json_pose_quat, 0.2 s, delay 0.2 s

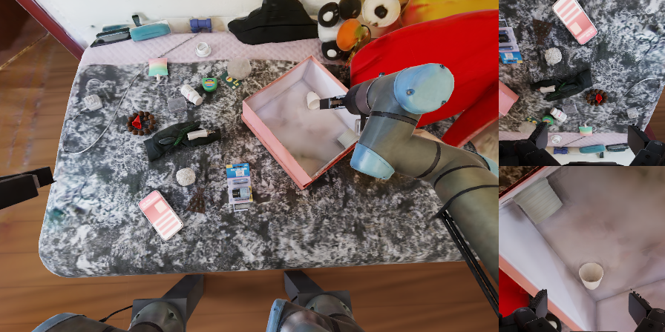R 642 -308 171, 48 -1 -88, -8 100 -6, 87. L 375 307 427, 49 -1 -87, -1 100 -2, 88. Camera 304 -16 713, 26 -2 -97, -3 -100 2
{"right": {"position": [0.642, -0.308, 0.171], "rotation": [0.247, -0.045, 0.968, -0.018], "gripper": 0.087}, "left": {"position": [0.375, 0.307, 0.427], "rotation": [0.252, -0.007, 0.968, -0.009], "gripper": 0.088}}

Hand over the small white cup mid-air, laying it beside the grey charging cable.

{"right": {"position": [0.650, -0.300, 0.155], "rotation": [0.247, -0.047, 0.968, -0.019]}}
